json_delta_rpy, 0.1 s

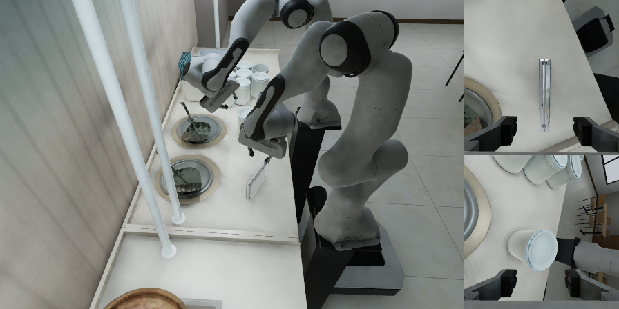R 415 -277 220, -65 -22 -73, -69 -24 68, 53. L 271 63 188, 7 16 -99, -88 48 1, 60. Camera 320 915 1031, 5 -71 -70, -100 -7 -1

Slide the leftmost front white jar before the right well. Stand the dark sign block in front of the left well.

{"right": {"grip": 0.67}}
